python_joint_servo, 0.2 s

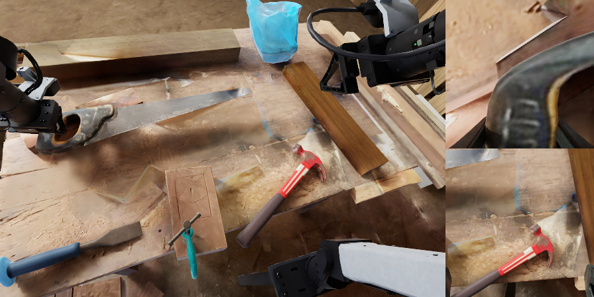R joints -12 77 99 -85 -5 -11, 274 -322 320, 46 0 -89, 1 -100 0, 98. L joints -2 125 99 -53 5 12, 462 256 57, 18 -8 -98, -24 -97 4, 45. Camera 53 1 567, 46 -24 -85, -26 -96 13
right.servo_j([-0.204, 1.348, 1.723, -1.481, -0.094, -0.193])
right.gripper.move(0.098)
left.servo_j([-0.027, 2.176, 1.720, -0.926, 0.079, 0.206])
left.gripper.move(0.045)

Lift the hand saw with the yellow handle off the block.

left.servo_j([-0.003, 1.951, 1.516, -0.848, 0.121, 0.158])
left.gripper.move(0.000)
